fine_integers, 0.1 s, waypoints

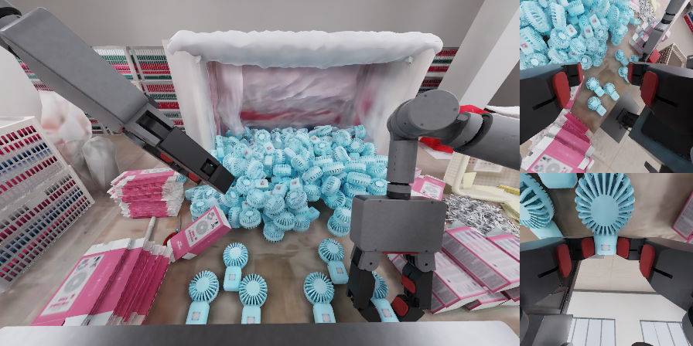R 266 -297 42, -50 3 -86, -1 -100 -2, 22. L 440 106 320, 13 -58 -80, -71 -62 34, 106. Base. Head 0 35. Camera 129 -2 556, 81 -1 -58, -1 -100 0
26607,-29693,4246,-30073,90,8112,2236,43968,10583,32036,23931,-9404,4822,10600,0,0,0,-2,6110

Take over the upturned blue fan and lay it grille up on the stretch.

26612,-29685,3278,-30068,82,8101,1318,43987,10607,32023,23915,-9380,4838,10600,-1,0,10,0,6087
